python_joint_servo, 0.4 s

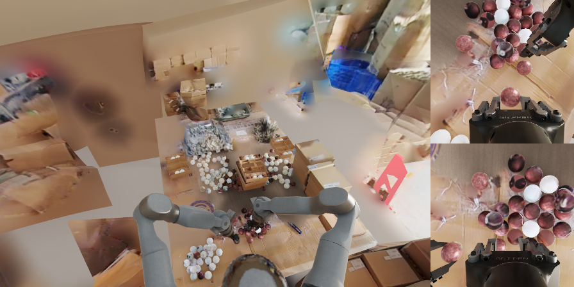R joints -145 -57 73 98 152 -31 35, 424 -160 70, 0 8 -100, 20 -98 -8, 41. L joints 149 73 -76 -100 -137 25 -18, 376 -56 79, 1 -33 -94, -67 -70 24, 36. Camera -51 68 1310, 70 -4 -71, -8 -100 -2
right.servo_j([-2.537, -0.999, 1.276, 1.713, 2.651, -0.549, 0.604])
right.gripper.move(0.041)
left.servo_j([2.596, 1.273, -1.331, -1.740, -2.388, 0.437, -0.306])
left.gripper.move(0.036)

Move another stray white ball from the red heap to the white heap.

right.servo_j([-2.515, -1.008, 1.239, 1.683, 2.649, -0.574, 0.586])
left.servo_j([2.622, 1.300, -1.344, -1.682, -2.346, 0.444, -0.252])
left.gripper.move(0.025)
